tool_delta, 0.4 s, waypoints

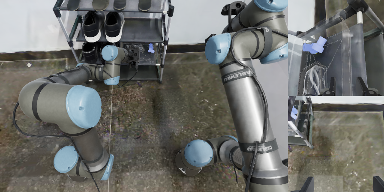R 324 488 579, -3 88 47, 100 -1 8, 88. L -46 751 784, 42 69 59, -1 65 -76, 34. Camera 993, 0 84 55, 100 0 0

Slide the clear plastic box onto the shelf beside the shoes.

R500500500 L537526419500500500499
